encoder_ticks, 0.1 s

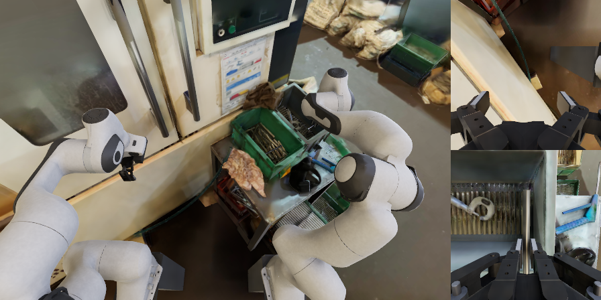R joints -55 28 47 -100 -30 122 13, 642 -487 236, 7 -10 -99, -81 -58 0, 10. L joints -1 -41 1 -154 0 113 45, 331 304 314, 2 -1 -100, -100 0 -2, 85. Camera -84 -48 1138, 53 0 -85, 2 -100 1
1421,2367,2584,905,1708,3438,2192,10,2039,1576,2061,300,2046,3334,2560,85

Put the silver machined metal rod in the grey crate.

1532,2501,2515,1063,1652,3382,2262,0,2039,1576,2061,300,2046,3334,2560,85
